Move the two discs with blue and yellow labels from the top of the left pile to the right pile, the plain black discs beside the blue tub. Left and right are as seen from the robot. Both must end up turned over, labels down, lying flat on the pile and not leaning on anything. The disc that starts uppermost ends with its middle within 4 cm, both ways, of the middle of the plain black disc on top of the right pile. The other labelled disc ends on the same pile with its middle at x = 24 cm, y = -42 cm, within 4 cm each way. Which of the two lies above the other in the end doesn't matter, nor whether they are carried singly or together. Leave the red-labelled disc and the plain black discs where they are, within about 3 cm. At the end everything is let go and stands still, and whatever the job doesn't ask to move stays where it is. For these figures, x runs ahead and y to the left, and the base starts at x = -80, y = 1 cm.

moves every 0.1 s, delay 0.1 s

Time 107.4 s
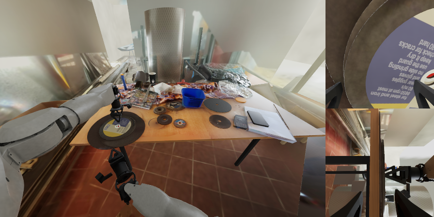C536 R429631335441501581499400500041e558649246 L417628399503599484516483403089e401565301 E500536

hold
L502500500
L502501500
L502503499
R500500501 L502506495
R500500502 L502508492
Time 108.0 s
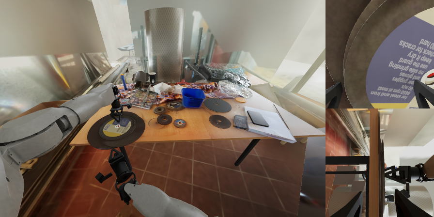C536 R428631335441500581500400500041e558649246 L417628399503599484516483403089e401565301 E500536

R500500502 L503508484
R500499503 L504508477
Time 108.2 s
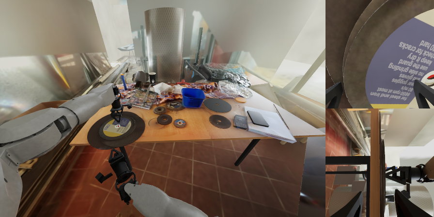C536 R428631335441501581499400501041e558649246 L417628398502599486516486402089e398565299 E500536

R500499503 L504507472
R500498502 L502507470497500498500
